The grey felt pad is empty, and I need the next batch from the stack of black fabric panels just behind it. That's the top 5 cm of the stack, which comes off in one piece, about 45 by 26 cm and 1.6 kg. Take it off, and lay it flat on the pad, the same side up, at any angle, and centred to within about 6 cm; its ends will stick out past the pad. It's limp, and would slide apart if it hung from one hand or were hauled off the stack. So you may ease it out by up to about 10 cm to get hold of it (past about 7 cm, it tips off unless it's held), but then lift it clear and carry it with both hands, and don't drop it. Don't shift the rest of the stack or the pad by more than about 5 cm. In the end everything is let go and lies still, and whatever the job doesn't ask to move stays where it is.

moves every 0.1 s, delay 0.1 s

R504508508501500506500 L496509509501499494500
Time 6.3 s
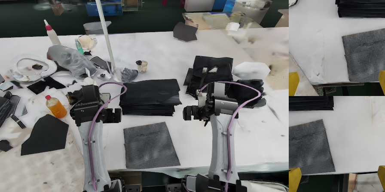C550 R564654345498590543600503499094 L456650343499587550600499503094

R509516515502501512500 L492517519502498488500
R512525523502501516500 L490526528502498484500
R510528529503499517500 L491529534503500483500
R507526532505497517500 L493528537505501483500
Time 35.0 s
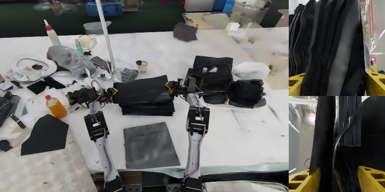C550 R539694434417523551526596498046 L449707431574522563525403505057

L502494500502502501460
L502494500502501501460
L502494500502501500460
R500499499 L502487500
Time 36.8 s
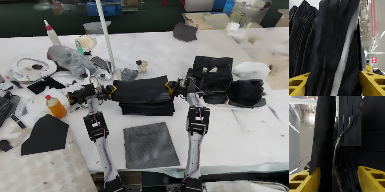C550 R539694433417525550525597495046 L448699431574525562526404507048

R503478501504499499490 L505454499504500499460
R504478501505499499490 L505454499504500499460
R504480501505499499490 L505454499504500499460
R504480501505499499490 L505454499504500499490
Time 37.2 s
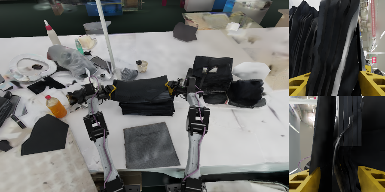C550 R538694433417525550526596494046 L448698431574525562526404507047

R504481501505499500490 L505454499504500499490
R504484501505499500490 L505455500504500499490
R504487501505499499490 L505458500505501500490
R504487501506499499490 L505463500505501500490
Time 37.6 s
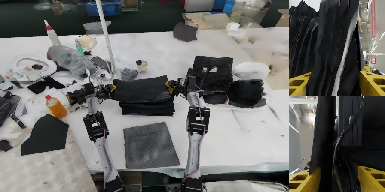C550 R538692433417525549525597493046 L448696431574525563526404509047

R504489501506499499490 L505469500505502499490
R503493501505500499490 L505476501504502499490
R502495501505500499490 L504485501504502499490
R501495501504500499490 L503492500503502500490
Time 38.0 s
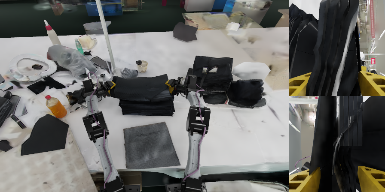C550 R539690433417524549525597494046 L448689431573524564526404507047

R500497500503500499490 L502497499
L501498499
L501499499
hold
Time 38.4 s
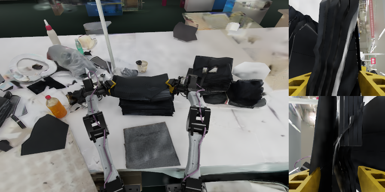C550 R539689433417524550525597496046 L449687432573523564526404505047

L501501498
R500503500 L501503498
R500504500 L501503498
R500503500 L501503498
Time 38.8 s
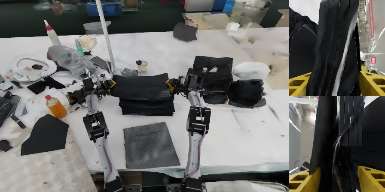C550 R539688433417523550525597497046 L449686432574523564526404504047

R500503500 L501503498
R500502500 L501503498
R500502500 L501503498
R501500490 L502501489
R503498480 L504499479
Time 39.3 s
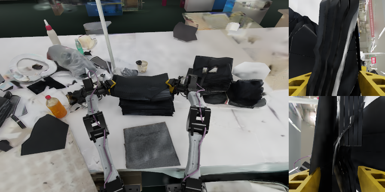C550 R539689433417523550525597498046 L449687432574523564527404504046

R504494468500500499490 L506495466
R505487463 L507487461501501501490
R504483465503499498490 L506481463503501502490
R504483465504499498490 L507482463504501502490
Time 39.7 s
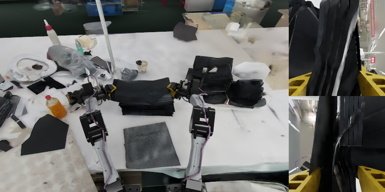C550 R541689422417525550526596494046 L451687421574525563526404507046

R504488463503499498490 L507489461503501502490
R504497463 L507498461
R504502462 L507504460
R505505461499499499490 L507507459
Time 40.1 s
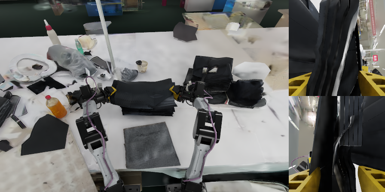C550 R544682408418525551528596499046 L454680407573524564530405502046

R504506462 L507508460497501499490
R504506460 L507508458497501499490
R505507459497499500490 L508509457496501499490
R504509459496499501490 L508512457495501498490
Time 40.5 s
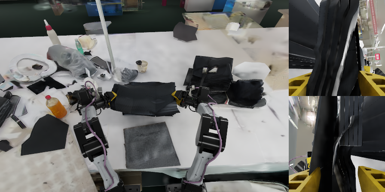C550 R545681397418525552531595502046 L456678396573524564532405499046

R505513458495499501490 L508516456493501497490
R505516456494499502490 L508520454492501497490
R504519458493498502490 L507523456491501496490
R504522456492498503490 L508526454490501495490
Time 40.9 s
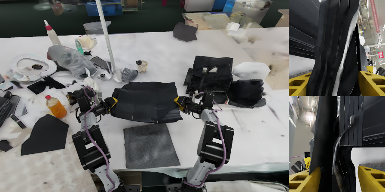C550 R548680383420526553534594504046 L459677382572525565537407496046

R505523455492498503490 L508528453490501495490
R504524455492498503490 L508529454490501494490
R504527455493498504490 L508531454490501494490
R504529454493498504490 L507534454491501494490
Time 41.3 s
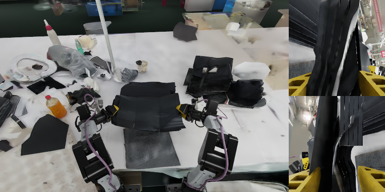C550 R550682373421529553536593504046 L461679371571527565539408497046

R504530456493498505490 L507535456491501493490
R503534457493498506490 L507539457491501493490
R502537457493498507490 L507542458491501493490
R501536459494498507490 L506541461491501493490
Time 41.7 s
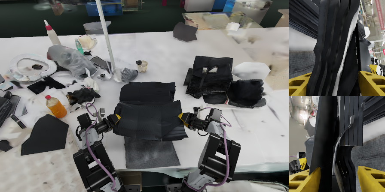C550 R552689361421532553539592504046 L464686360571529564540408497046

R500540462494498508490 L505545464491500493490
R499544466494498508490 L504548468492500493490
R497545469494498509490 L503549471492499494490
R496547473493498510490 L501550476491499493490
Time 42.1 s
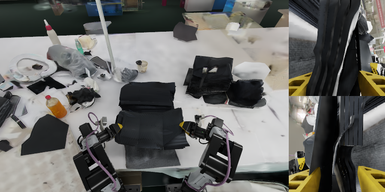C550 R554697353422533553542591505046 L466695351572529563540409496046

R496544477492498510490 L500548481491499493490
R495540480492499510490 L500545484491498492490
R495536481492499510490 L500540485491498493490
R495527483492500510490 L500531487491498493490
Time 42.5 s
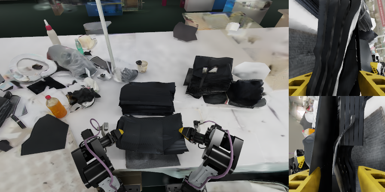C550 R554707350421533551542590506046 L467704348573529562541409495046

R494525484491500511490 L500529488490498492490
R494525484491501511490 L501529487490497492490
R495526484490501511490 L501531487490497492490
R495528483489501511490 L501532486489497492490
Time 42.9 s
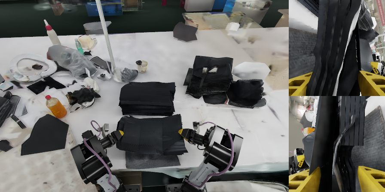C550 R554710350420532551542590510045 L467708348573529562542410492046

R495527483489501511490 L500531487488497491490
R494527482488501511490 L500530487488497491490
R494526482489501511490 L501529486488497492490
R494523482489501511490 L501526486488497492490
